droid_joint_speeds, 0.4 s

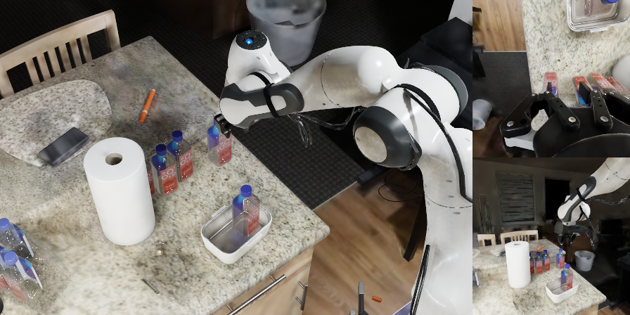R joints 6 21 -7 -108 2 141 2, 678 -4 240, 20 -3 -98, 5 100 -2, 52. Camera -168 702 1365, 51 -43 -75, -64 -77 0

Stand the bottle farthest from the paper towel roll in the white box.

[-0.18, 0.54, 0.08, 0.83, 0.01, -0.30, -0.19, 0.40]
